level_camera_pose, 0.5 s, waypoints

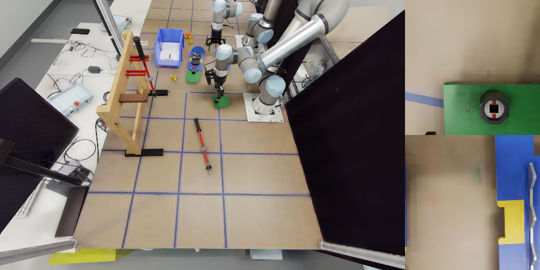R 124 813 1195, 0 100 -5, 100 0 -6, 87. L 128 818 754, 0 100 0, -19 0 98, 88. Camera 914, 3 88 47, 100 -3 0
R531703549500600495600500494087 L532704438500600500481500598088

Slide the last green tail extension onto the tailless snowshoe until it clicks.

R551704548500600492600500498088
